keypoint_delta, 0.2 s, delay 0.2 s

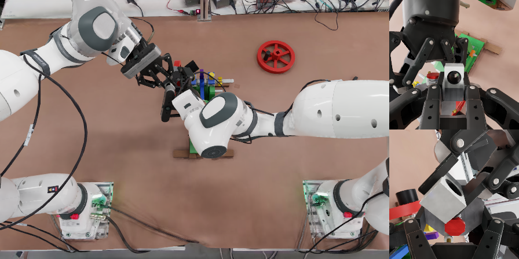R -76 725 450, -31 36 88, 26 -86 44, 71. L -107 701 405, 51 80 -31, -81 32 -50, 25. Camera 1042, -3 94 33, 100 3 0

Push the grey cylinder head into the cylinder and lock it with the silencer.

R500500500510465518489535482 L500500500486506491514494509
